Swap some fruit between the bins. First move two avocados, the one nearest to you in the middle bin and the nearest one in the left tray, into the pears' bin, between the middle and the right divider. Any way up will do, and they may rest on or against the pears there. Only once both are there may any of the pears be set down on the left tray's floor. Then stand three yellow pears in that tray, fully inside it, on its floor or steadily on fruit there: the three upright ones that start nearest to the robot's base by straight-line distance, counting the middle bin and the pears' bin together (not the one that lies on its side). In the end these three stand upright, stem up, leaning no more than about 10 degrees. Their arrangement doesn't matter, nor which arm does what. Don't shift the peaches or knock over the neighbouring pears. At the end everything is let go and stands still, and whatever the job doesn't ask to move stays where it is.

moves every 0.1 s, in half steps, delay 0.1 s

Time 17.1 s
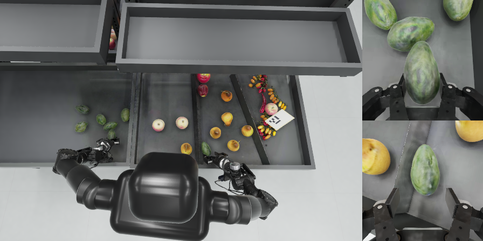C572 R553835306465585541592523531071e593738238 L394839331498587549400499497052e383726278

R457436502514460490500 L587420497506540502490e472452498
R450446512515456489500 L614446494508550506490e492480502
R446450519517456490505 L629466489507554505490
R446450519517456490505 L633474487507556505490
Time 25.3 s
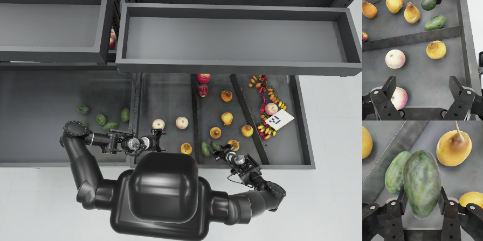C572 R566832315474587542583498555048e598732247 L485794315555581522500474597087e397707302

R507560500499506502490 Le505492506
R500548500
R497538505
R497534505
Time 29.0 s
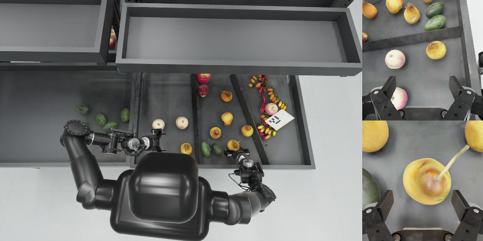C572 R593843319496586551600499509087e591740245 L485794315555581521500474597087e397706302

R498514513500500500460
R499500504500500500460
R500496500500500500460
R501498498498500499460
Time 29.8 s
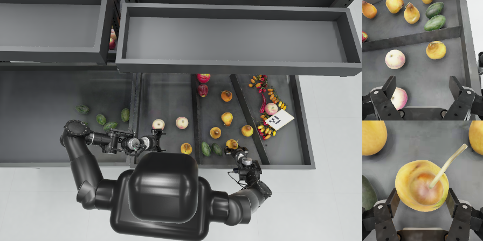C572 R592844321496586551600499509071e589740248 L485794315555581521500474597087e397706302

R473406501504484498490
R441400498505470496490
R402424498508454496490
R380450497509444494490
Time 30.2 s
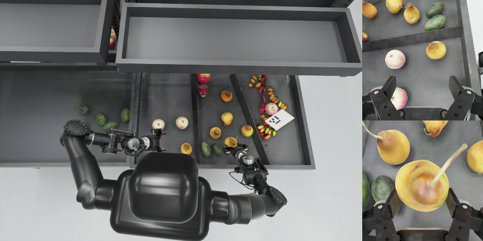C572 R584826321491585552597497523071e599732241 L485794315555581521500474597087e397706302

R367468496509440494490
R368470501509440494490
R369474499509440494490
R367474503511440495490e483514539
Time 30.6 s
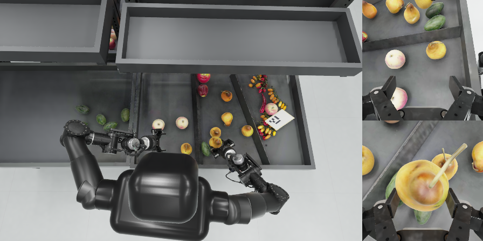C572 R558820321473582550579490560071e600729245 L485794315555581521500474597087e397706302

R367474503511440495490e478516546
R365472502511440495490
R365472502511440495490
R367472503511440495490
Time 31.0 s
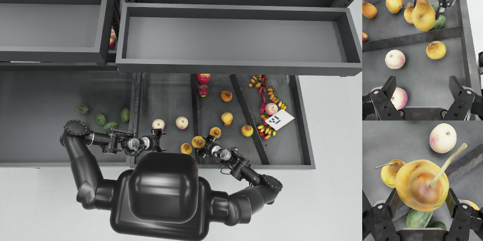C572 R530815321456581540546482587071e595732255 L485794315555581521500474597087e398707303

R376474504510444492490 L514520505
R386476506510448492490 L528540509
R409480505508458496490 L536554511
R431484505507468497490 L538558512
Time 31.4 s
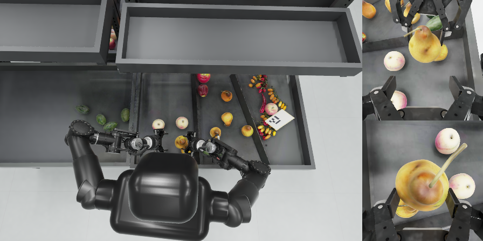C572 R505810320447581526509475596071e587732269 L489799317555581522500474597087e402710304

R466494503504484498490 L532550510
R489496502501494498490 L527542507
L521534505
L519530504
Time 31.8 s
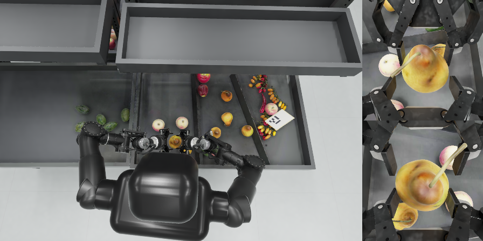C572 R499808321445580522499473596071e582732274 L495808320555580522500474597087e409717304

L509520501500502500460
L503508499500502500460
Re500490510 L497504501499500502460
Re500490510 L497504501499500502460
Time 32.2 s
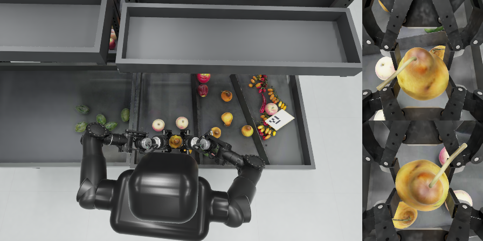C572 R499809321445581522499473596071e582732275 L497811320556580521500475597072e412719304

L499502502500500500460
L496502502500500500460
L497502501
L497502501
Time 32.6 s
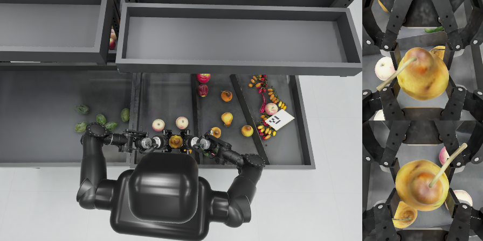C572 R499809321446581522498473596070e582731276 L497811320556580521500475597072e412719304

L497502501
hold
hold
hold
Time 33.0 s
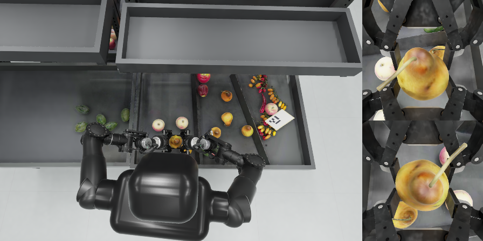C572 R499809321446581522498473596070e582730276 L497811320556580521501475597072e412719304

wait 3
R497500501502500501518
R500500500502500501518
R516476494500500500516
R542458488 L502498497
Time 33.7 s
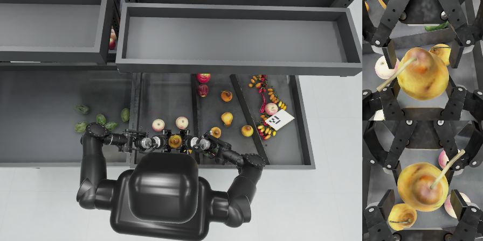C572 R498807320444580522498473596085e583730275 L497811320555581521500475597072e412720304

R568456496497520501500 L473504501498488499490
R587468501496538502500 L442508503497476498490
R589500505493550503500 L408514510495462494490
R581522510491554503500 L393516511494456491490
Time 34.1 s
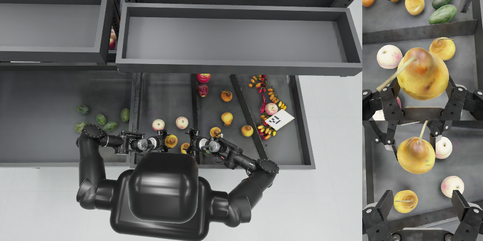C572 R511799320447580530516475595087e593726268 L489812321554580526489476596072e406720301

R575536511489556505500 L374522510493452493490
R574538512489556505500 L371520511493450493490
R574540510489556505500e506518456 L371520511493448493490e427504433
R577542512491556503500e500518461 L371520511493448493490e437502432
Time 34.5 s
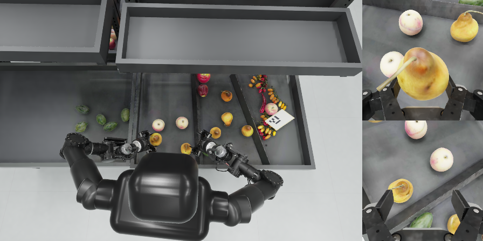C572 R526804324457579544553482583087e596730257 L464816324547579540456482588072e391721291

R577542512491556503500 L369522509490448493490
R575540511489556505500 L367522513492450494490
R574540510489556505500 L368520516495450494490
R574540510488556504500 L367522513495450494490
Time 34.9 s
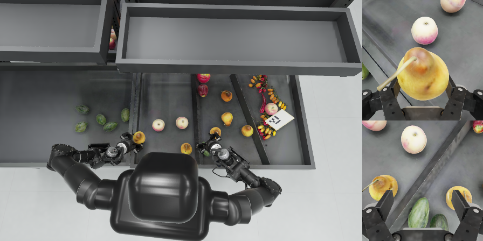C572 R541811327474581553582490557087e595734250 L438820326535579550426490567072e381720280

R569540509489554505500 L370522512493450493490
R571540510489554505500e478522492 L370520512493450493490e479498456
R569542509489554505500e477522498 L376530514495452494490e488512460
R567538512491552503500 L381544510495454497490
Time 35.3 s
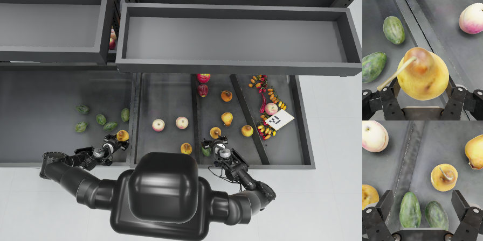C572 R555818330491584554598497521087e590740246 L412825329520580556407498537072e377720273

R550548508493540503500 L421562506497470498490
R538558502494528501500 L456570504499482497490
R522540496496514499500 L486564503499492497490
R509514497 L496552502
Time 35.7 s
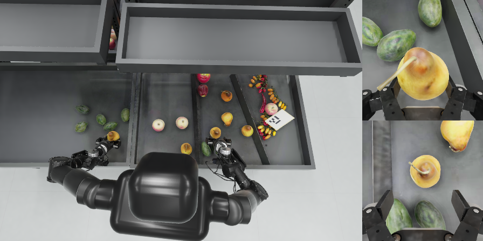C572 R564826331503585552600499496087e585744247 L397837330511581557402500518072e380727270

R504504498 L502540504
R504504498 L502536501
R504504498 L502520501
R504504498 L501506503
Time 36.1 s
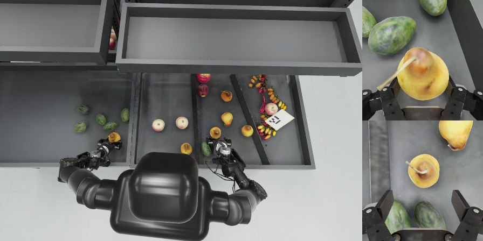C572 R564827332503586552600500495087e584744247 L397845330511582557402500518072e386735270

R502504497 L501498506
L502498504
L502498504
L502498504
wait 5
R501522513 L500500500500500500516
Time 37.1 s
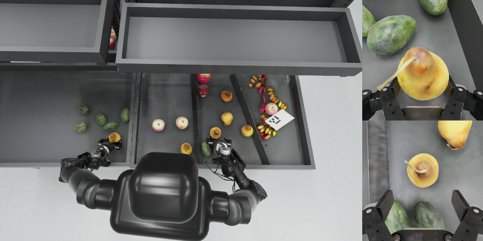C572 R564828331504586551600499495087e584745248 L397846330511581557402500518072e386735270

R502544526 L500500500500500500516
R503550538 L500500500500500500514
R503552541
R501546537
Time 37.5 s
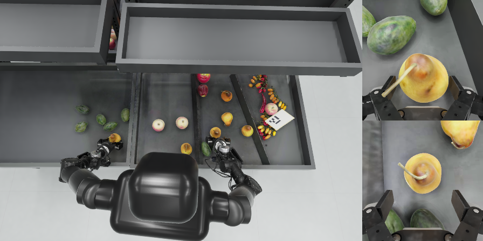C572 R565837336503586551600499495087e579746254 L397845330511581557402500518087e386735270

R502538533
R501530527
R502526526
R501510516500500500460
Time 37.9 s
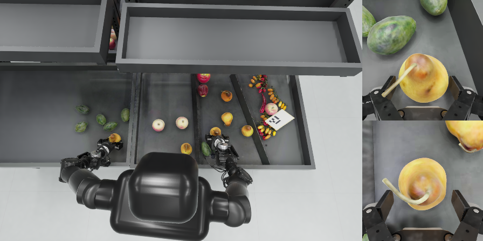C572 R565845341503586551600499495087e570747262 L397845330511581557402500518087e386735270

R502496508500500500460
R501492506502500501460 L499484487
R501494503502502501460 L495466475
R502494501500502500460 L493454464
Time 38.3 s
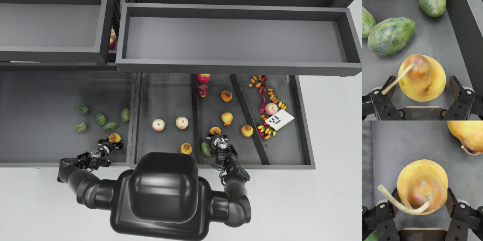C572 R565845342503586551600499495067e568747265 L398843329511581558402501517087e384733269

R501492503500500500460 L497448459499504502500
R502462504 L527442461501518503500
R501434503 L551440465502528504500
R480410498506484499490 L581446478504536505500
